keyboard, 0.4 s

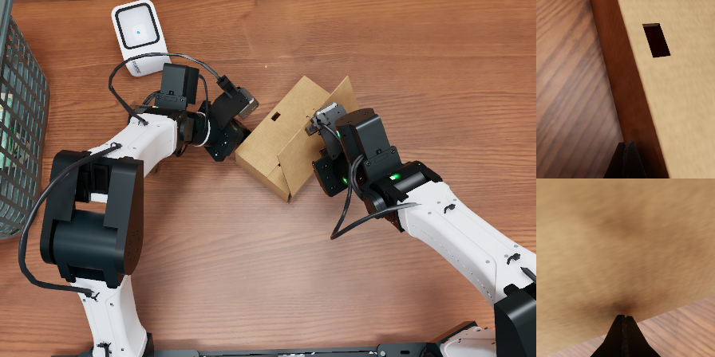R 98 806 320, -31 79 52, 85 -1 52, 0. L -45 868 384, 66 71 23, 55 -26 -79, 0. Camera 901, 0 95 32, 100 0 0

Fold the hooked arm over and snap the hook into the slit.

R> a4 f1 w3 L> a1 f2 s1
